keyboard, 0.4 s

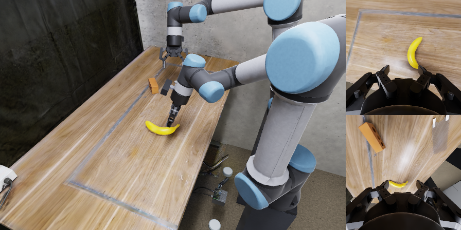R 4 583 1049, -3 91 -42, 100 -1 -8, 85. L -10 668 744, -32 95 -5, 19 11 97, 85. Camera 790, 0 65 76, 100 0 0

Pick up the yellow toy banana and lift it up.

L> a1 f38 w22 i5 q11 j5
